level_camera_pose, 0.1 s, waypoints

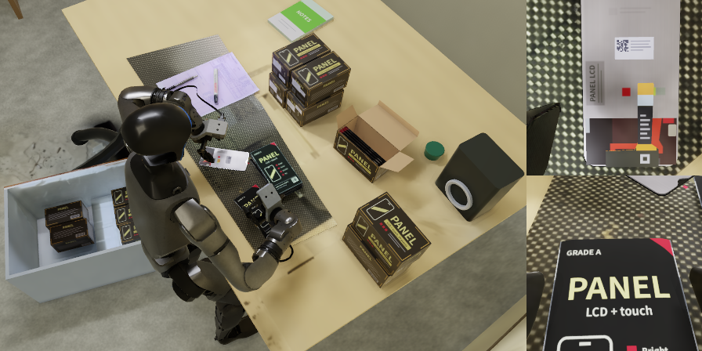R -14 1204 638, -58 43 69, 77 2 64, 82. L -142 1189 807, 42 90 -8, -16 -1 -99, 82. Camera 1239, 1 86 51, 100 -1 0
R497801410442543569577502564082 L465797452542590492484499401082

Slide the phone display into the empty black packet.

R496800410442542570578501563082 L464797452542590492484499401082
